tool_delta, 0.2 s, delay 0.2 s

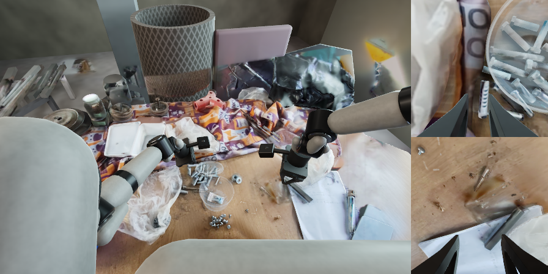R 263 559 371, -5 100 2, 35 0 93, 43. L -50 652 509, 39 89 24, 20 17 -96, 20. Base. Camera 691, 0 71 70, 100 0 0

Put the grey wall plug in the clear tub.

R500500500500500500499 L494503510500499500501 B500500500
